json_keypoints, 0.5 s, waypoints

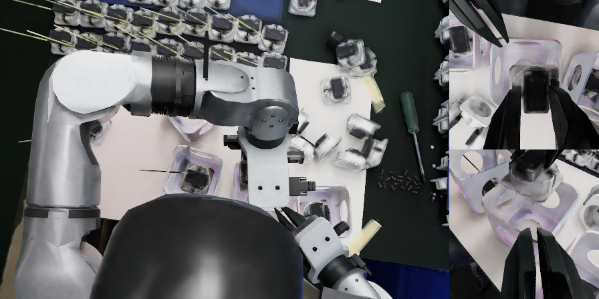R 115 -86 83, 63 62 -46, 71 -71 0, 4. L 159 -43 119, -36 -5 -93, -15 99 1, 21. Camera 86 -4 703, 18 2 -98, 13 -99 0
{"right": {"points": [39.7, -161.0, 138.6, 106.9, -77.7, 83.1, 123.6, -94.5, 83.2]}, "left": {"points": [203.0, -37.0, 230.7, 156.1, -22.5, 119.2, 162.5, -63.3, 118.9]}}

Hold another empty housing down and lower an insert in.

{"right": {"points": [40.3, -161.3, 139.1, 107.1, -78.9, 81.9, 123.5, -95.4, 81.9]}, "left": {"points": [195.2, -44.1, 231.0, 148.4, -39.1, 120.1, 150.8, -58.9, 120.0]}}
